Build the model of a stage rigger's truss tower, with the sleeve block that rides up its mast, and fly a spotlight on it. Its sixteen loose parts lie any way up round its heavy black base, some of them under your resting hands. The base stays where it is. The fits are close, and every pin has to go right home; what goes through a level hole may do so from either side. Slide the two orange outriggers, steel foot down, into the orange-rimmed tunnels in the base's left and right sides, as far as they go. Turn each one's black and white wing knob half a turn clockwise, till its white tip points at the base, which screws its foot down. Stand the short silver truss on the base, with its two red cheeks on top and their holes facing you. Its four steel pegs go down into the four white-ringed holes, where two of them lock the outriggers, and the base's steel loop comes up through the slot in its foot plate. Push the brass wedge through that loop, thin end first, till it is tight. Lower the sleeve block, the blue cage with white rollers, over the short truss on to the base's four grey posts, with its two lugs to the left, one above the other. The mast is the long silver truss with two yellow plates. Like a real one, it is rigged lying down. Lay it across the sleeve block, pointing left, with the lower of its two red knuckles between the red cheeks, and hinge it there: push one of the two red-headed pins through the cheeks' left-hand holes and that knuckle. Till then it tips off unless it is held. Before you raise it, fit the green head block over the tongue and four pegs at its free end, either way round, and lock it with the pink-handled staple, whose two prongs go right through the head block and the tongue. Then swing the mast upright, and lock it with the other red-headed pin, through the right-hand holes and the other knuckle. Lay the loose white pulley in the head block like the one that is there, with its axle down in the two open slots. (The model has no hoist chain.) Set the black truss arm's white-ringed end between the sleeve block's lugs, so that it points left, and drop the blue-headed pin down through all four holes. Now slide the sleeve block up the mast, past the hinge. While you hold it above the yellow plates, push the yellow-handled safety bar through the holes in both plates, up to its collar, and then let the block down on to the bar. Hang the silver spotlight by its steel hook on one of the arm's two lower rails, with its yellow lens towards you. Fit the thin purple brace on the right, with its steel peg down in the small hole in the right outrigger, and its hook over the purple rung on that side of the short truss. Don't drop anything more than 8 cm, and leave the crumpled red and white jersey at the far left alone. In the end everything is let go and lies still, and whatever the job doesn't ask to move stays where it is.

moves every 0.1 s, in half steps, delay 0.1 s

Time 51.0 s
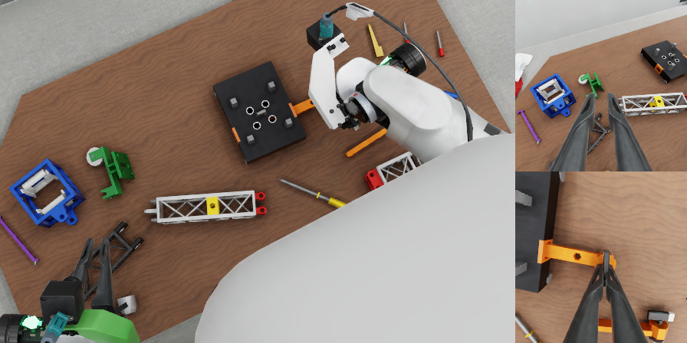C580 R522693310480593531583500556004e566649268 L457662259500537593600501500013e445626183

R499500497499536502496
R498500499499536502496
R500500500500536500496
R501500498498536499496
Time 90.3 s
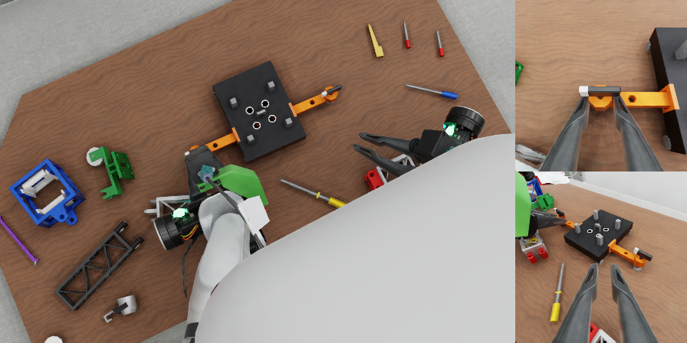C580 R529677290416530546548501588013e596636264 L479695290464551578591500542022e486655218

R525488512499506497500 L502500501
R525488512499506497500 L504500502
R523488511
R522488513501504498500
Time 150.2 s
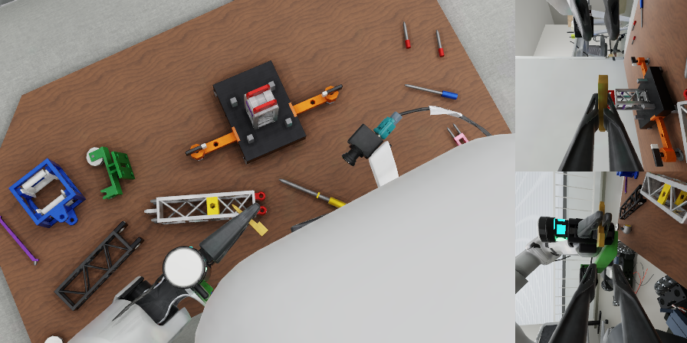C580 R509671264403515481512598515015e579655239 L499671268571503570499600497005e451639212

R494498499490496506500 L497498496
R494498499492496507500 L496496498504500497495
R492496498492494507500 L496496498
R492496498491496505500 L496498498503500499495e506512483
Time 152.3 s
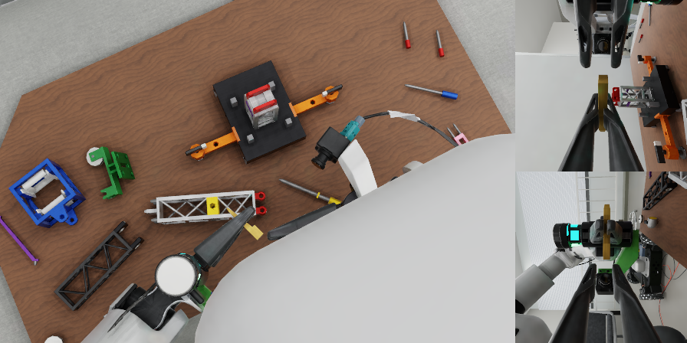C580 R502670263404500472501600498015e572657242 L498670267571498571503600501005e452642208

R494500499
R494500499
R494500499
R493500501
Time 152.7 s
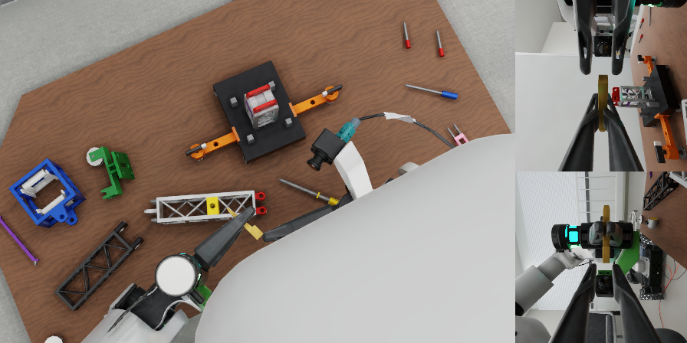C580 R501670262404500472501600498015e571657242 L498670267571498571503600501005e452642208

R493500501
R496500500
R496500498
R494500499
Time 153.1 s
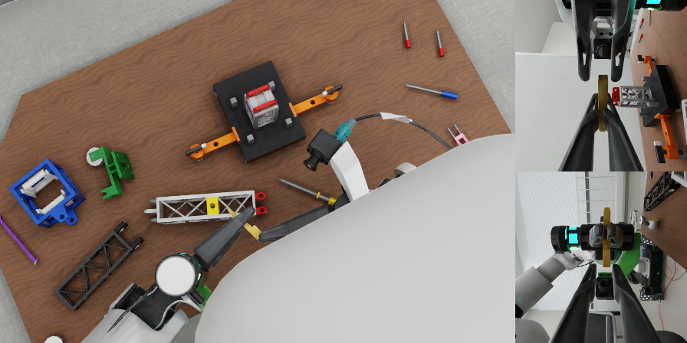C580 R500670262404500472501600498015e571657242 L498670267571498571503600501005e452642208

R494500499
R496502500
hold
hold
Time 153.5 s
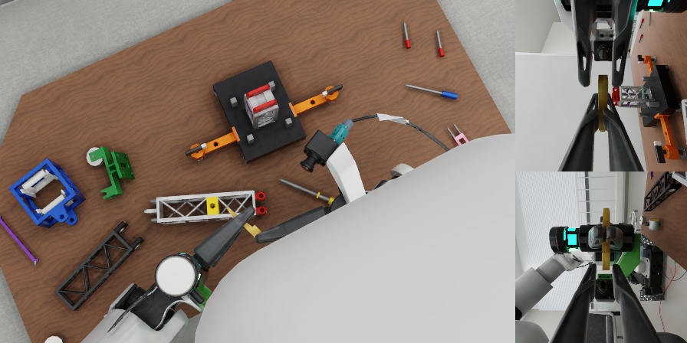C580 R499670262404500472501600498015e570657242 L498670267571498571503600501005e452642208

R499500502500500500484
R499500502500500500484
R500500500500500500495
R500500500500500500495
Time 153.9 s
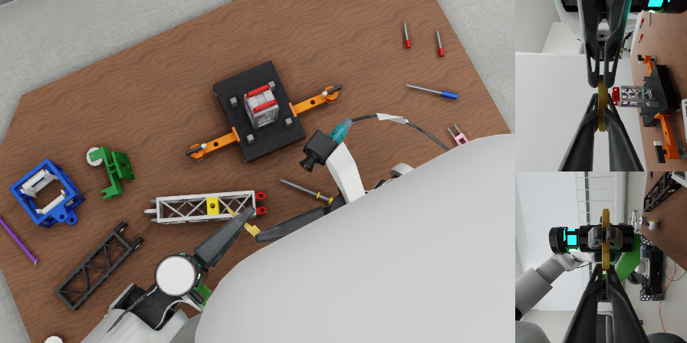C580 R499670262404501472501600498005e570657242 L498670267570498571502600501006e452642208

R500500500500500500495
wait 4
L502500501501500498514
L502500501501500498506
hold
hold
hold
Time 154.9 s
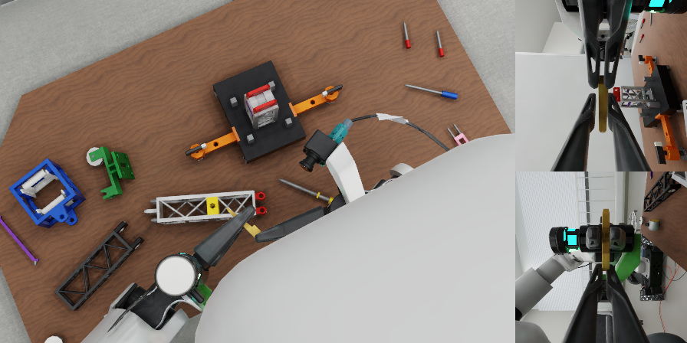C580 R499670262404501472501600498005e570657242 L498670267570497571503600501012e452642208

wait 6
L491500491
L482500482
L486500487
L489500486
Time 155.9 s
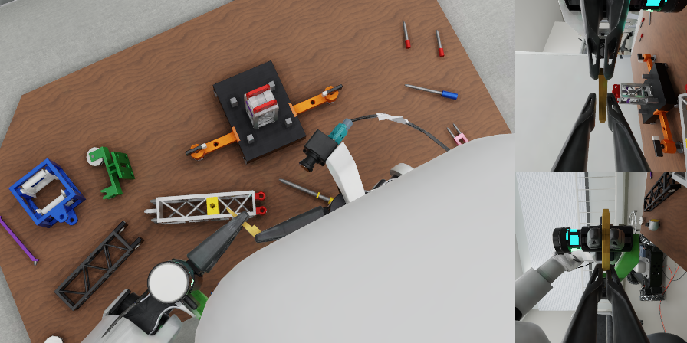C580 R499670262404501472501600498005e570657242 L496670265570497571503600501012e451641206

L485500481e499502470
L479502479e501504467
L479504479
L479502479
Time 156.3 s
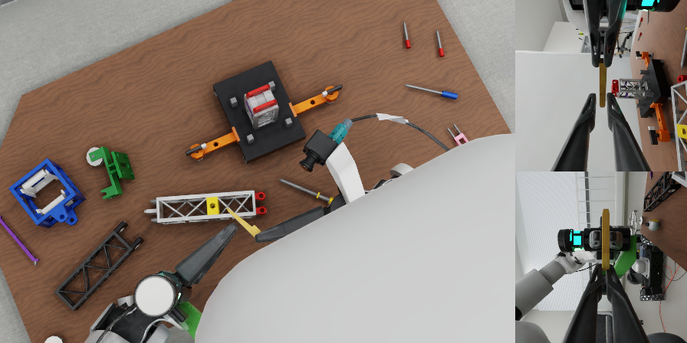C580 R499670262404501472501600498005e570657242 L492670261570497571503600501012e451641202

L484500483
R502498505508502488495 L493500492
R504498511517506475495 Le508508484
R505502512521506470495 Le511512483
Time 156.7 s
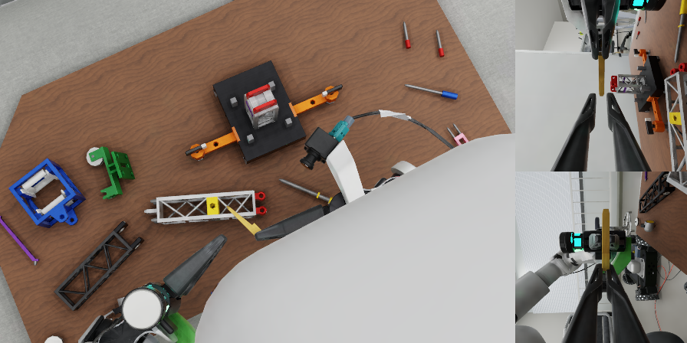C580 R499670263404508474508600502005e571657242 L490670259570497571503600501012e450640200

R505504512519504471495
R506506514519506471495
R507508517520506472495
R508512515520506472495
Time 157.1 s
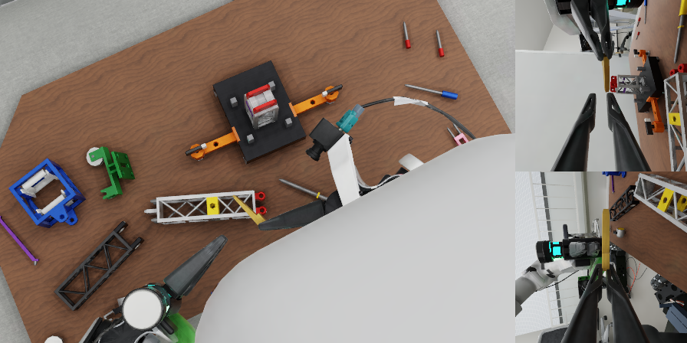C580 R500671266407532481530594515005e573657244 L490670259570497571503600501012e451641198

R507514517520506472495 Le509510487
R507516517520504472495 Le512510484
R509518518520504472495
R509520518520506472495
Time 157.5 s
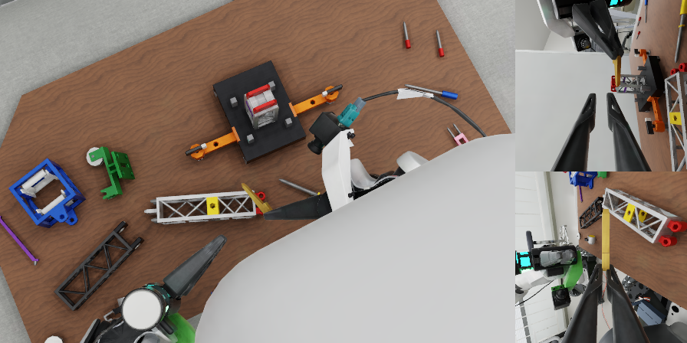C580 R502675269416554491550582527005e574656247 L490670259570497571503600501012e453642197

R508520520520506472495
R504510511512502484495
R504512511511502483495
R507520517514504476495 Le512510488
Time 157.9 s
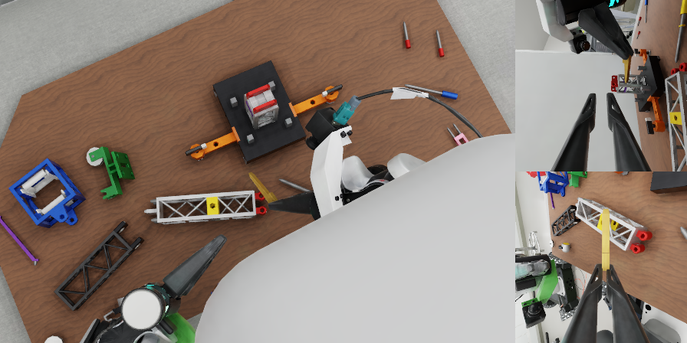C580 R503678272426567501564569534005e574656249 L490670259570497571503600501012e453643196

R505514513511504483495e487504496 Le513510486
R505514513512504484495e484506492
R506520514515504478495
R504514511511502483495
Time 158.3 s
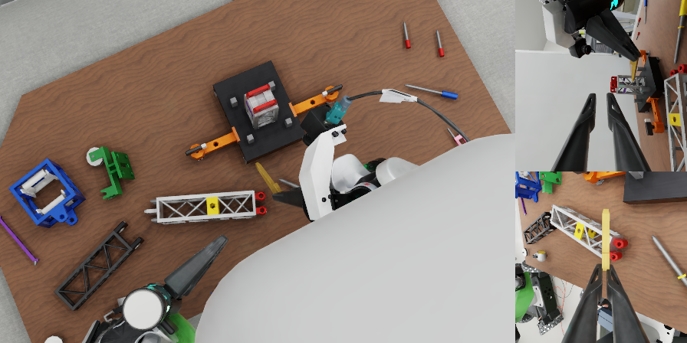C580 R505682275437577511574555538005e571656250 L490670259571497571503600501012e454644195

R503512513511502483495
R504516515512504479495e478504491
R504514515512504481495e477506484 Le512508490
R502512510510504485495 Le512510488
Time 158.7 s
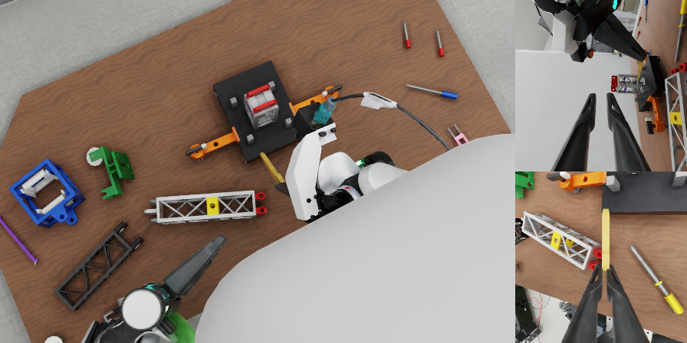C580 R505685279449584520582540541005e568656251 L490670259571497571503600501012e454644195

R503512513510504485495
R501510512509502487495
R501510512509502487495e478504485
R499508511508502488495e475506479
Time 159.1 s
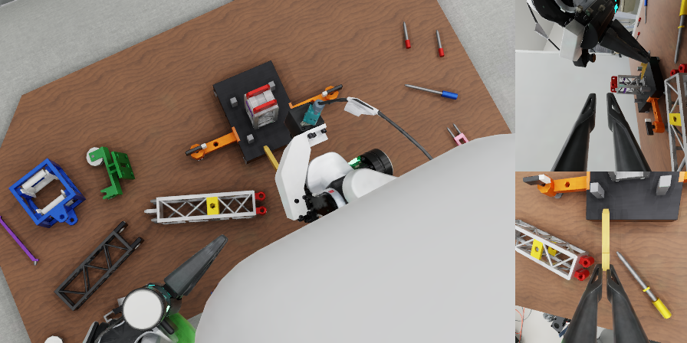C580 R506687281459587528587527542005e565657251 L490670259570497571503600501012e456645194

R500508504504502491495
R501508507505502489495
R498506508505502489495 Le511508492
R499504506506502492495e478502480 Le512508490
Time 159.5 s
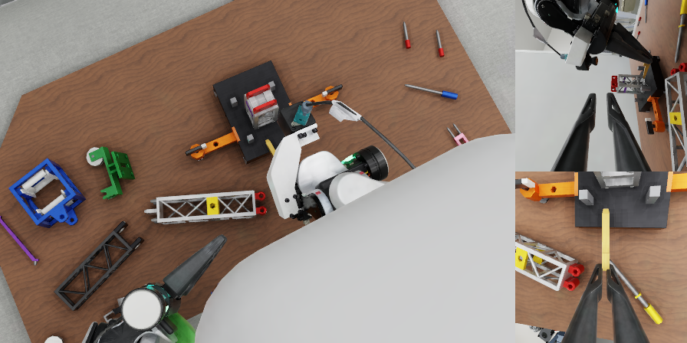C580 R506689283467589532589518542005e562657249 L490670259571497571503600501012e456645194

R499504506505502494495e477504473
R500506500
R501504503503502495495
R500504504504502493495
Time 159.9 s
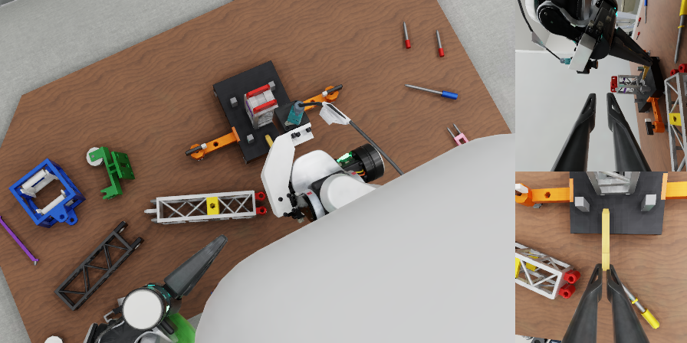C580 R506690285471589536590513541005e559657247 L490670259570497571503600501012e457646193

R498502504503500495495
R498502504503500495495e484500488
R500504504503502495495e483500485
R499504502503502495495 Le510506494
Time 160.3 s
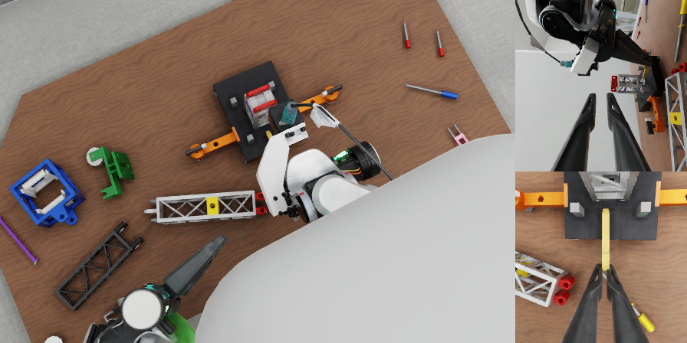C580 R506690286475589539591507541005e557657246 L490670259570497571503600501012e457646193

R500504504503500495495 Le511506492
R497502505503502495495
R497502505503502495495
R498502504504500495495
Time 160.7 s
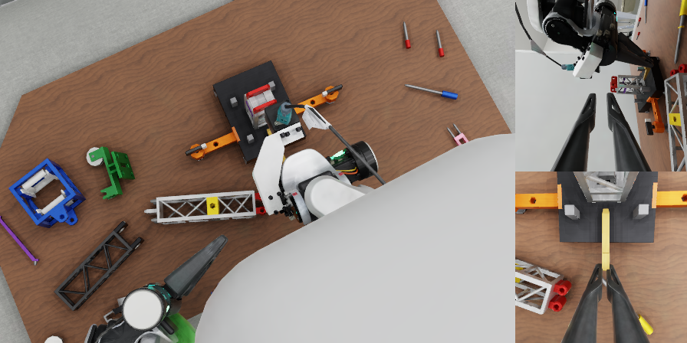C580 R506691287479589541592503540005e555657246 L490670259571497571503600501012e459647192

R500502504
hold
hold
hold
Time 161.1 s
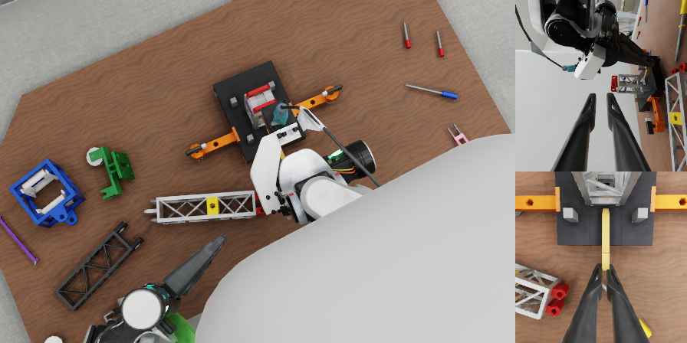C580 R506692287481588543592500540005e555657246 L490670259570497571503600501012e459647192

hold
R497498501504502502508
R496496503505502503500
hold
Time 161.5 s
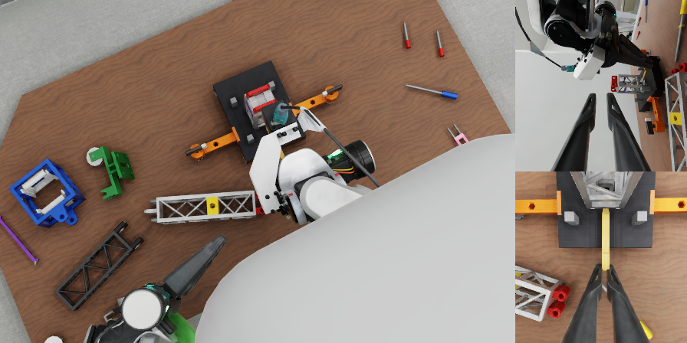C580 R506691288480588544592501540005e554657246 L490670259570497571503600501012e459647192

hold
R499500502
R497500505
R496500507
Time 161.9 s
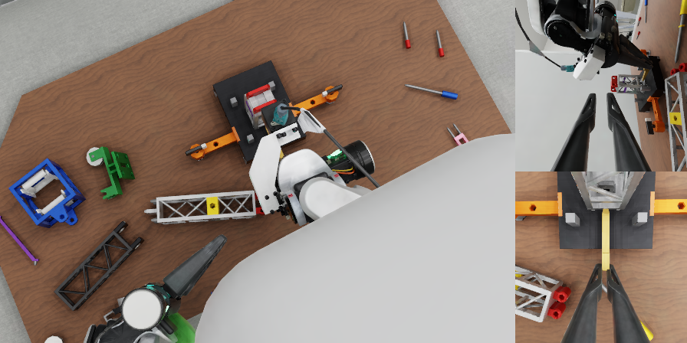C580 R506691288480587545592500539005e554657246 L490670259570497571503600501012e459647192

R496498507
R496500507
R496502507
R497502505
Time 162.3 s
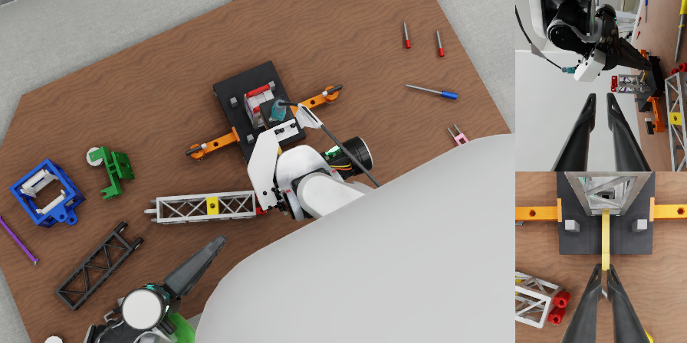C580 R505691289481587545592500539005e554657247 L490670259570497571503600501012e459647192

R497502505
R496502507
R496502507
R498500504
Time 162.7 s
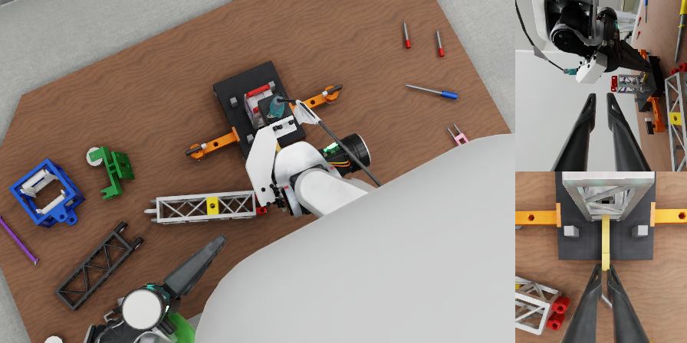C580 R505692290480587545592500539005e553656248 L490670259570497571503600501012e459647192

R498500504
R497500505
R497500505
R497500505
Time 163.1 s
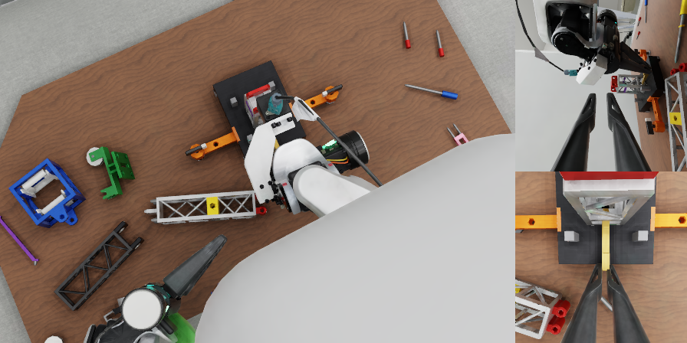C580 R504692291480587545592500539006e552656248 L490670259570497571503600501012e459647192

R497500505
R498500504
R498500504
R497500505
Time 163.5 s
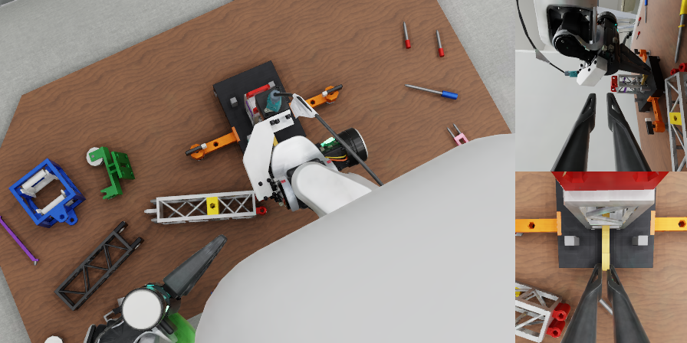C580 R504692292480587545592500539006e552656249 L490670259570497571503600501012e459647192

R497500505
hold
hold
hold
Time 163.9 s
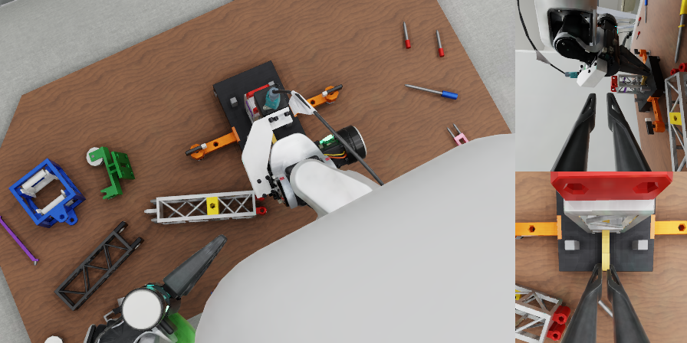C580 R504692293480587545592500539006e551656249 L490670259570497571503600501011e459647192

hold
R499500502
R498500504
R497500505
R497500505
R497500505
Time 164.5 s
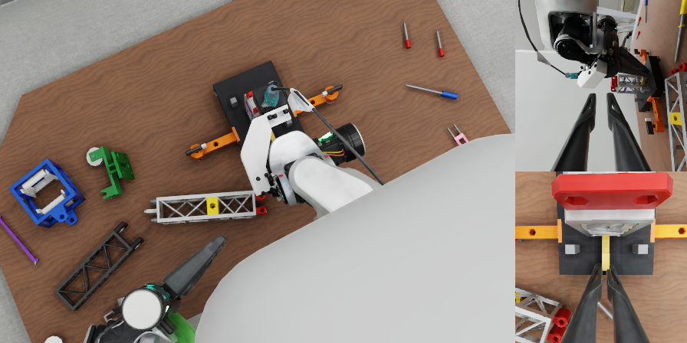C580 R503692293480587545592501539006e551655250 L490670259570497571503600501011e459647192

R497500505
R497500505
R497500505
R497500505
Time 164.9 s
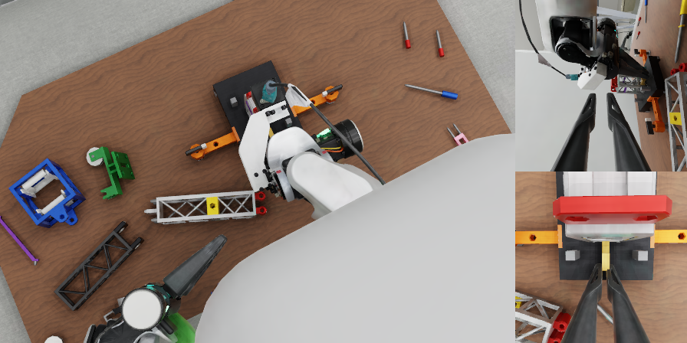C580 R503692294480587545592501539006e550655251 L490670259570497571503600501011e459647192

R497500505
R497500505
R497500505
R497500505
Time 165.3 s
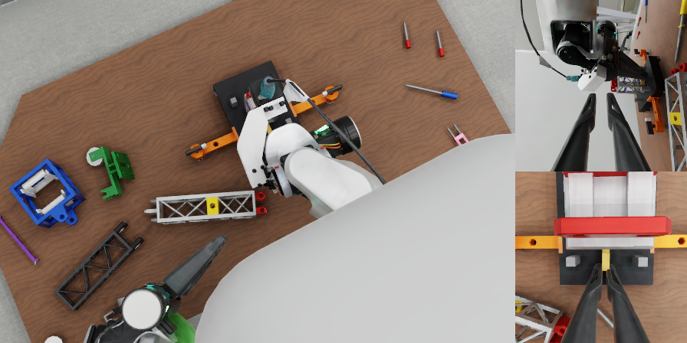C580 R502692295480587545592501539006e549655251 L490670259570497571503600501011e459647192

R497500505502500501508
R498500504
hold
hold
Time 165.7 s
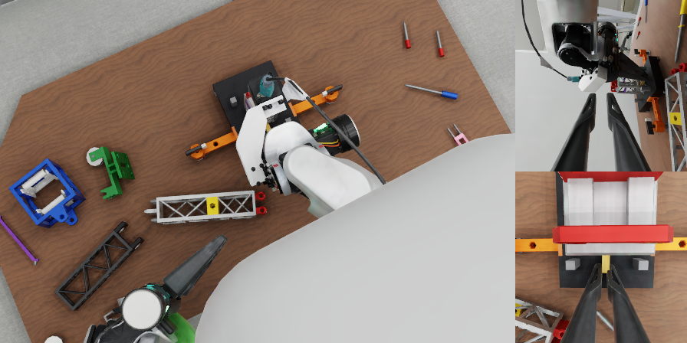C580 R502692296480587545592501539006e549654252 L490670259570497571503600501011e459647192

hold
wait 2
R499498502500500500514 L496498498497494496516
R499498502500500500509 L490496497493490492516
R503492495 L481496497488482483509
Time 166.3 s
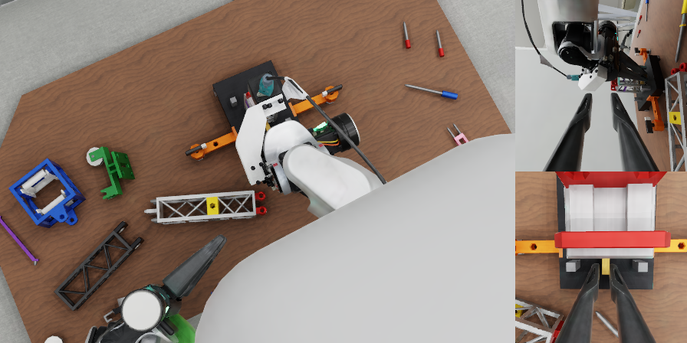C580 R502692296480587545592501539013e549654252 L489670259569497573505600500022e459647191

R505484489 L476496499486476478500
R509480487 L479498497488480483500
R509478487 L483498498491484487500
R509478487 L483498498491484487500
